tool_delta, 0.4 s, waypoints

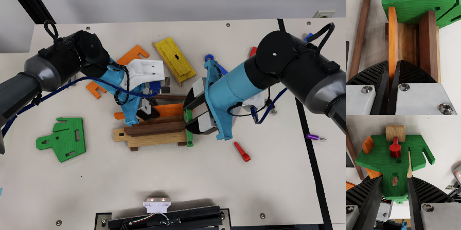R 40 509 183, -50 86 -6, 11 -1 -99, 32. L -46 574 218, 50 86 -14, 10 -22 -97, 7. Camera 619, 0 94 34, 100 0 0

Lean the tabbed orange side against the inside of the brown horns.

R500501501499500499515 L501500503500500500515
